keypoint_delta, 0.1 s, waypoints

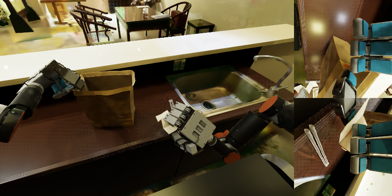R 98 509 390, -37 61 70, 30 79 -54, 0, tips -98 -75 128, -80 -82 111, -51 -88 93, -27 -104 89. L -266 343 441, 48 86 15, -71 28 65, 0, tips -103 77 127, -76 78 102, -50 90 94, -25 104 83. Base. Head -18 42. Camera 583, 0 67 74, 100 0 0

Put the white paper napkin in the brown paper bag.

R500498500500500501500500501t500500500i499499501m500500500r500501499 L501499500499501500499501500t500500500i500501501m500500499r500500499 B500500500 E500499
